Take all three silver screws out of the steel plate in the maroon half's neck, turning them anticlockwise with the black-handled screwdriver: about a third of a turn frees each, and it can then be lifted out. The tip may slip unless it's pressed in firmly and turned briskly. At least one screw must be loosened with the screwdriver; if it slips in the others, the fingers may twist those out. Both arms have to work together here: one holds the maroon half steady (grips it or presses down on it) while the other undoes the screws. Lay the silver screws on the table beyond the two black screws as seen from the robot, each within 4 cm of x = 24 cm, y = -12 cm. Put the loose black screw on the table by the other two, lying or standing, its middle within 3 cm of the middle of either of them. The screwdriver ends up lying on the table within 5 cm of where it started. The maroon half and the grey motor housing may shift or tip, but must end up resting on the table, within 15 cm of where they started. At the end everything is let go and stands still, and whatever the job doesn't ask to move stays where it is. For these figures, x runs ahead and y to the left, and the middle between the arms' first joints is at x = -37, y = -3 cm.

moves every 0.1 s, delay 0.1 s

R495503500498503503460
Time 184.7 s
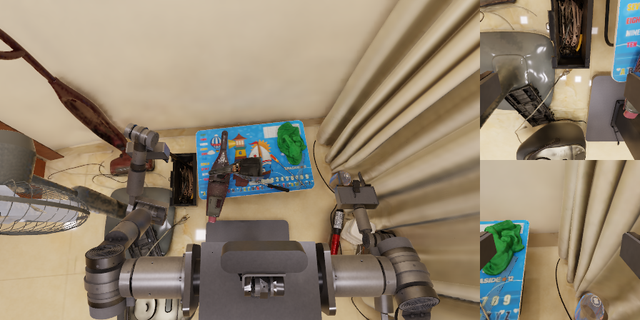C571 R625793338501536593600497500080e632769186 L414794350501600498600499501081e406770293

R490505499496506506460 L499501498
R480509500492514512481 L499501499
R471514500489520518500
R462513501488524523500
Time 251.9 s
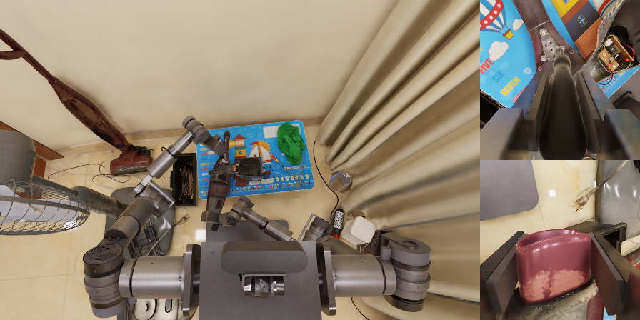C571 R469857293460591506409460512036e574779259 L479814370528596498577476441018e413758309

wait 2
L500501500501505500490
L500501500502510500490
L499500500499496501490
L498500500495481501490
L500500500498494500490
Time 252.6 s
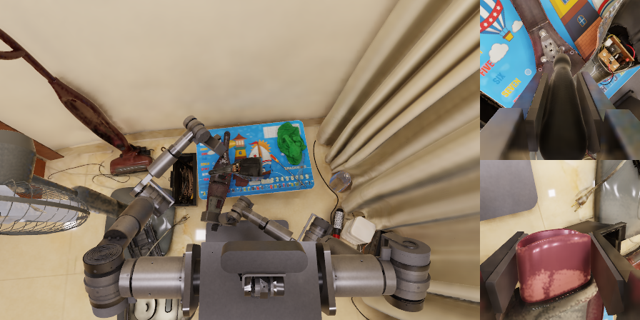C571 R469857293460591506410459512036e574779259 L480814370528596498579476443018e413758309

L501500499502508499490
L500500500502505500490
hold
hold
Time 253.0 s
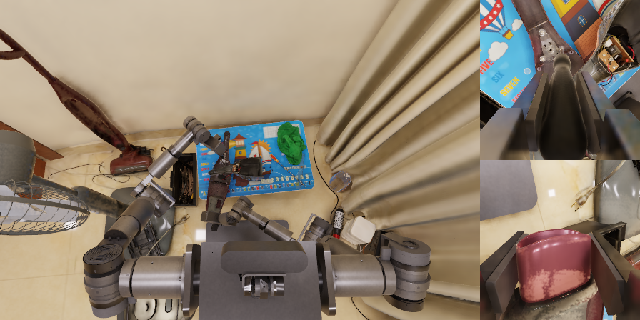C571 R469857293460591506410459512036e574779259 L480814370527596498577477441018e413758309

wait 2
L500498500
L499496500
L496497502
L494497504
L497499502
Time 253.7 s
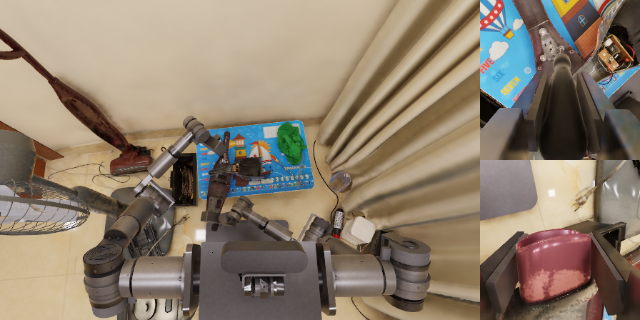C571 R469857293460591506410459512036e574779259 L479814370527596498578477441018e413758309

L502501499
L504502498
L503502498
L502502499
L501503500
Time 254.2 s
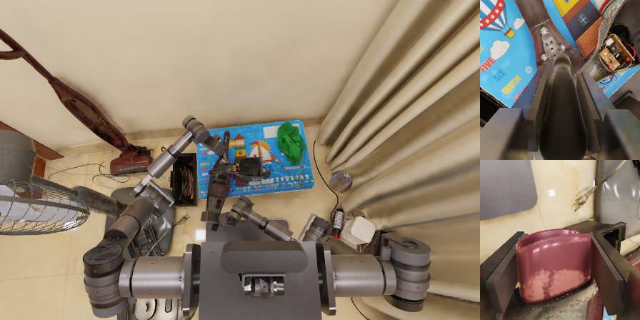C571 R469857293460591506410459512036e574779259 L479814370527596498578477441018e413758309

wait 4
L500498500
L500496500
L497496502
L494497504
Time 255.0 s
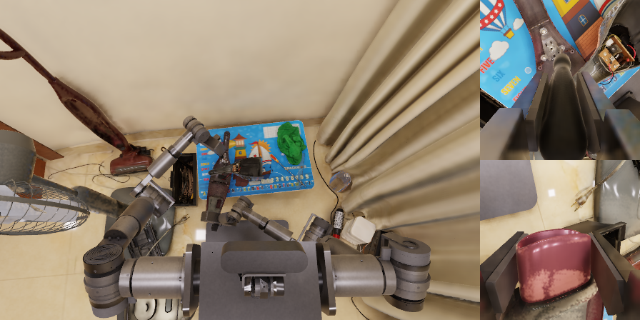C571 R469857293460591506410459512036e574779259 L479814370527596498578477442018e413758309

L497499502
L502500499
L504502498
L504502498
L502502499
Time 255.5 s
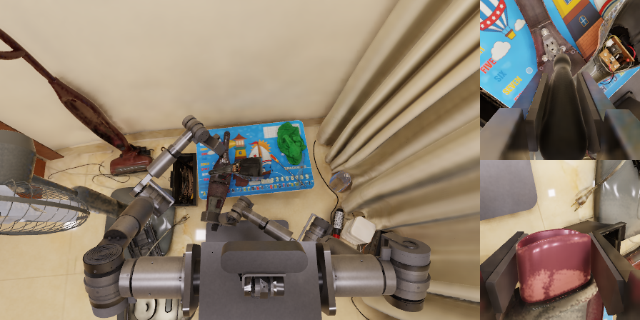C571 R469857293460591506410459512036e574779259 L479814370527596498578477441018e413758309

L501502500
hold
hold
hold
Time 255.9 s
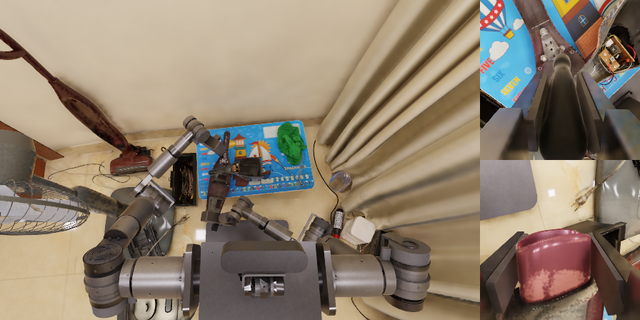C571 R469857293460591506410459512036e574779259 L479814370527596498578477442018e413758309

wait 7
L500501500
hold
hold
hold
hold
hold
L500500500501505500490
L500500500502510499490
L499500501499496500490
L498501501495482501490
L500500499498494500490
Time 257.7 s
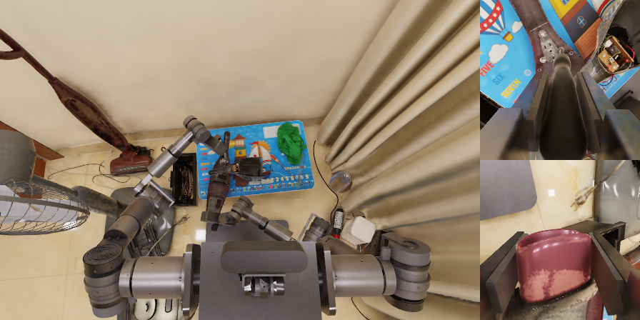C571 R469857293460591506410459513036e574779259 L480814370528596498581476446018e413758309

L501500499502508500490
L500500500502506500490
hold
hold
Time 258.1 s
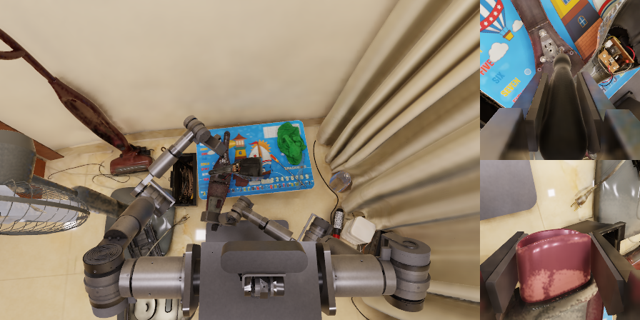C571 R469857293460591506410459513036e574779259 L480814370527596498577477441018e414758309

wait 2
L500499500
L499497500
L496497502
L494497504
L498499501
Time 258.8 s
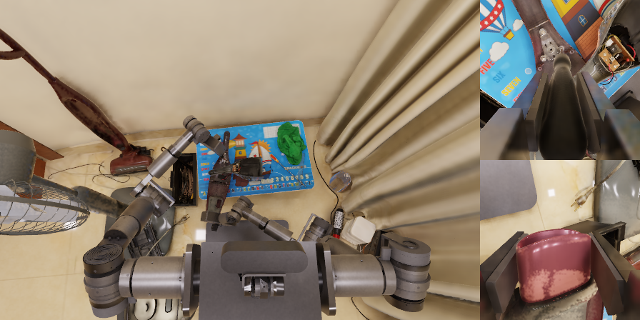C571 R469857293460591506410459512036e574779259 L479814370527596498577477441018e413758309

L503500499
L504502498
L503502498
L502502499
L502502500
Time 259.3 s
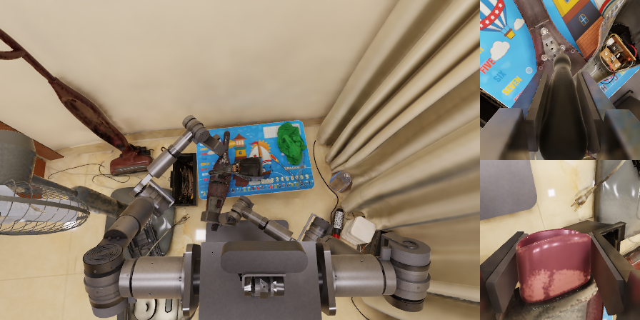C571 R469857293460591506410459512036e574779259 L479814370527596498577477441018e413758309

hold
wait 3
L500498499
L500496499
L497496502
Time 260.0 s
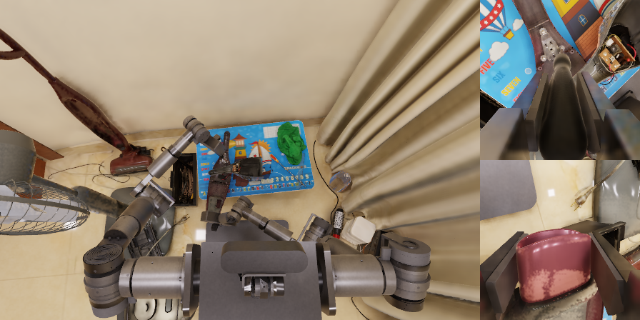C571 R469857293460591506410459512036e574779259 L479814370527596498577477441018e413758309

L495496504
L498499502
L502501499
L504502498
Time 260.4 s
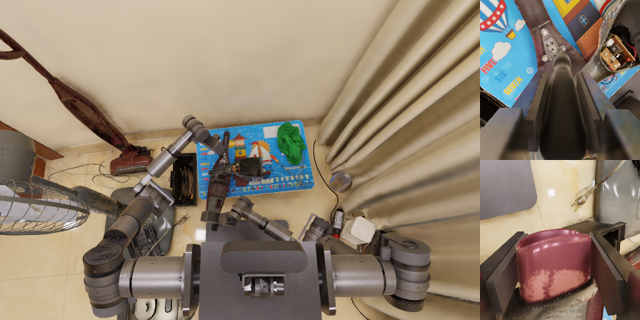C571 R469857293460591506410459512036e574779259 L479814370527596498577477441018e413757309

L504502498
L502501499
L502502500
hold
hold
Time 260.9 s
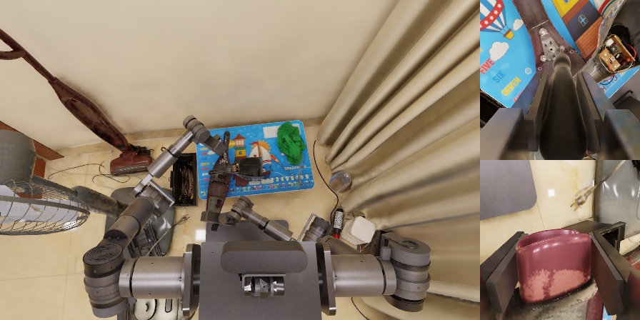C571 R469857293459591506410459512036e574779259 L479814370527596498577477441018e413758309

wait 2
L500499500501504500490
L500499500502509500490
L500500501499496500490
L499500501495482500490
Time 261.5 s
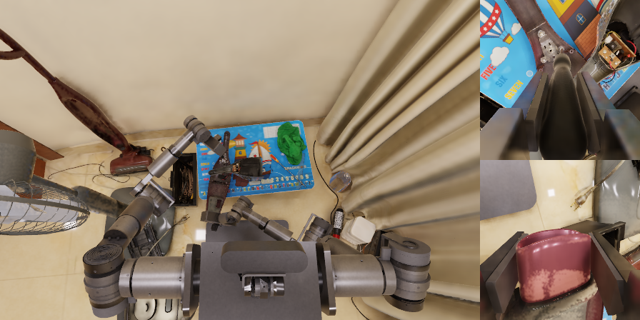C571 R469857293459591506410459513036e574778259 L480814370527596498575477437018e413757309

L501500499498494500490
L502500499502508500490
L500500500502505500490
hold
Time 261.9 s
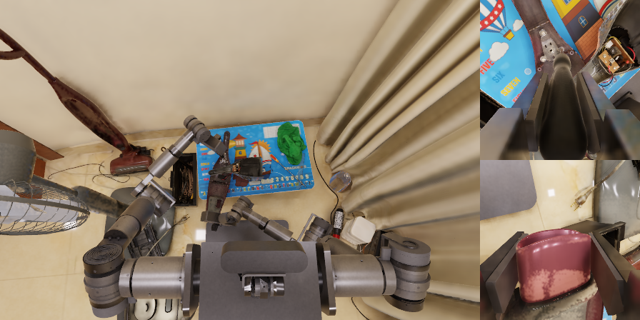C571 R469857293459591506410459512036e574779259 L480814370527596498577477441018e414758309

hold
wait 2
L500498500
L500496499
L497496502
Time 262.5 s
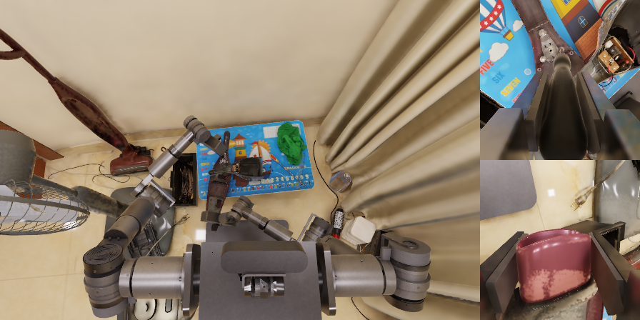C571 R469857293460591506410459512036e574779259 L480814370527596498578477441018e413758309

L494497504
L497499502
L502501499
L504502498
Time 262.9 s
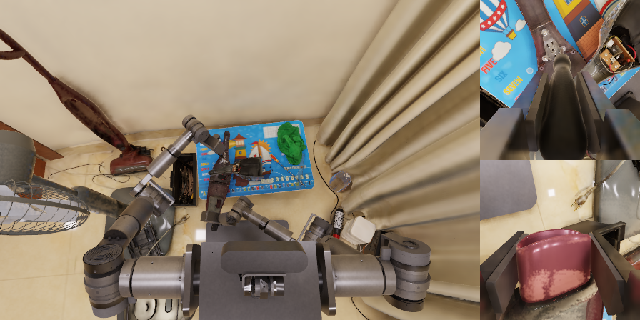C571 R469857293460591506410459512036e574779259 L479814371527596498578477441018e413757309

L503502498
L502502499
L501502500
hold
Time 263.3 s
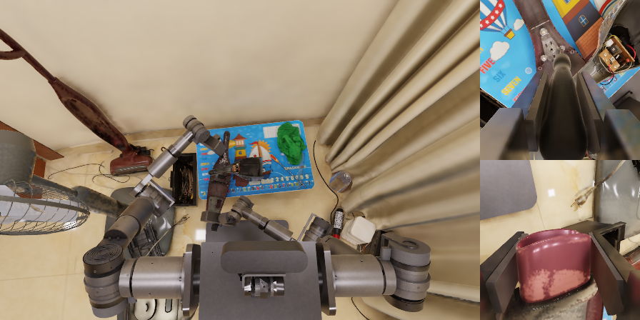C571 R469857293460591506410459512036e574779259 L479814370527596498578477442018e413758309

hold
hold
hold
L500500499
L501501499
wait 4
L500500500501505500490
L500500499502510499490
L499500500499496500490
L497500501495482501490
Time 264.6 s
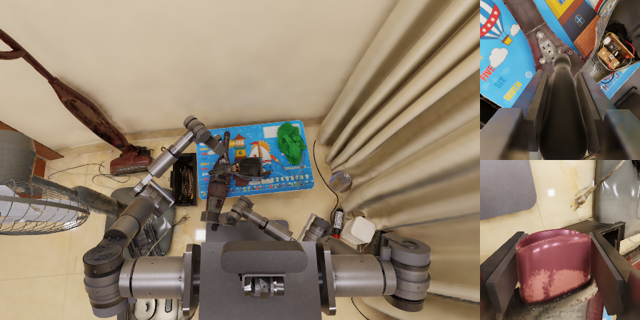C571 R469857293459591506410459512036e574778259 L480814370528596498575477437018e413757309

L500500500498494500490
L501500499502508500490
L500500500502505500490
hold
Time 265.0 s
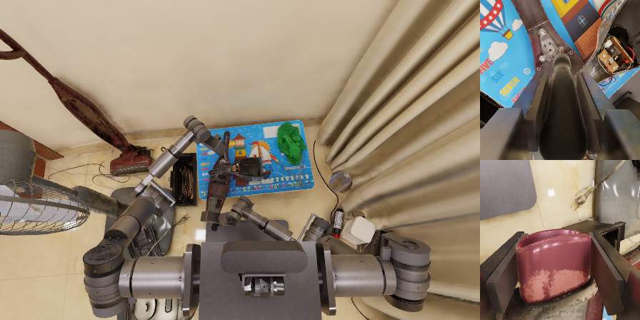C571 R469857293459591506410459512036e574778259 L480814370527596498578476441018e414758309

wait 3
L499498500
L499497499
L496497502
L493498504
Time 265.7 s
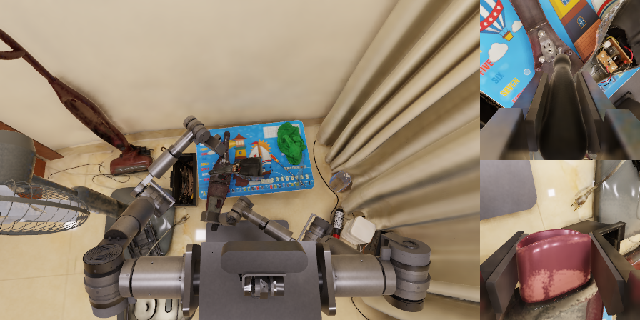C571 R469857293460591506410459512036e574778259 L480814370528596498577476441018e413758309

L497499502
L502501499
L504502498
L503502498
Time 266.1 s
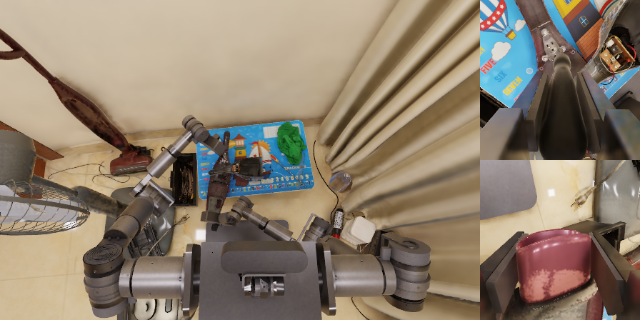C571 R469857293460591506410459512036e574778259 L479814370528596498578476441018e413758309

L502502499
L501502500
hold
hold
